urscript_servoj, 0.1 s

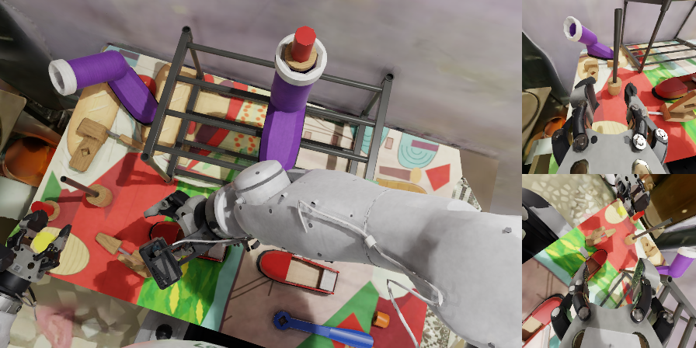R joints -154 97 131 -94 -33 -13 -19, 238 177 210, -33 68 -66, 65 67 37, 82. L joints -41 37 105 -89 45 4 62, 188 411 117, 98 -16 -13, -16 -99 0, 47. Camera 221 -5 960, 21 7 -98, 30 -95 0
servoj([-2.6934, 1.6849, 2.2903, -1.6481, -0.5749, -0.2266, -0.3267]) # right
rq_move(82) # right
servoj([-0.7077, 0.6535, 1.8293, -1.5581, 0.7888, 0.0682, 1.0841]) # left
rq_move(155) # left

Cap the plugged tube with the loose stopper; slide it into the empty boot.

rq_move(83) # right
servoj([-0.5794, 0.5774, 1.7579, -1.6068, 0.7456, 0.0608, 1.0505]) # left
rq_move(154) # left
